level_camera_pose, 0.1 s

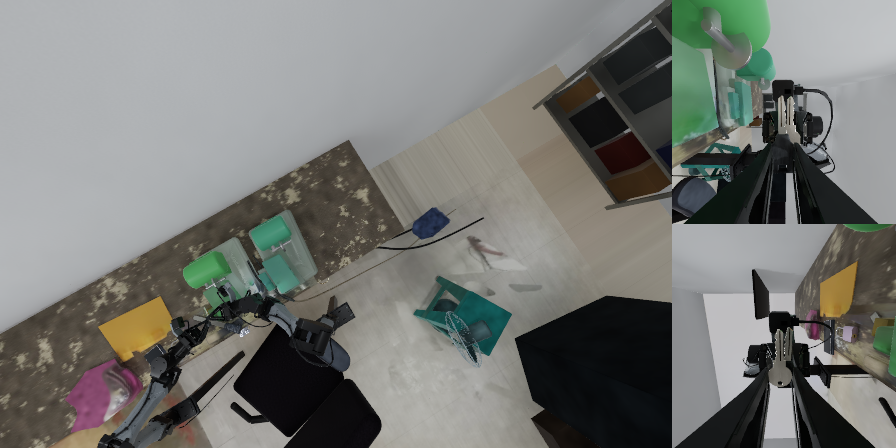R -473 1172 -192, -95 1 -33, 0 100 0, 26. L -499 1180 -218, 66 2 75, 1 -100 3, 23. Camera 1419, 0 99 14, 100 0 0
R382793202405501467500600500026 L375795196566502575501400503023

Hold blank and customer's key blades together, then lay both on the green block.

R381795202405502467502600500000 L376794196566502575501400502000
